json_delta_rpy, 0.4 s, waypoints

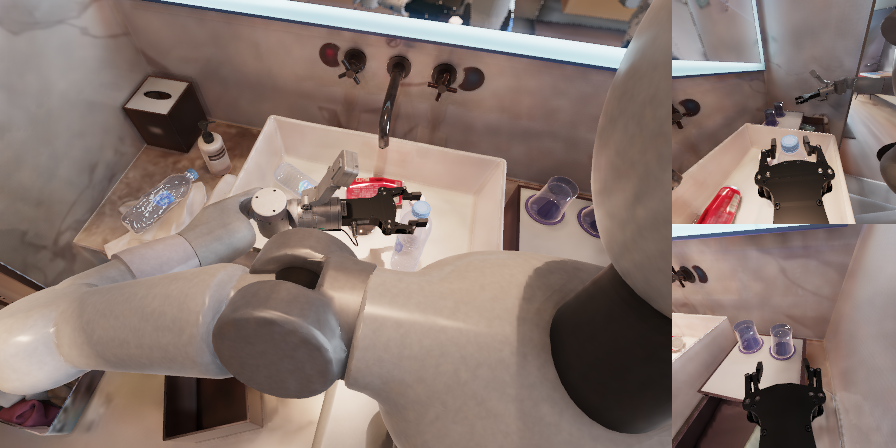R 356 -337 195, 93 22 -29, 23 -97 0, 71. L 297 114 263, 32 -95 -4, -95 -32 0, 50. Camera -95 159 804, 51 13 -85, 24 -97 -1

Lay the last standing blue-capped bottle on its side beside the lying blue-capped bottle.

{"left": {"position": {"x": 3.1, "y": -9.8, "z": -5.0}, "rotation": {"roll": 0.0, "pitch": 0.0, "yaw": 0.1}, "grip": 0.64}}
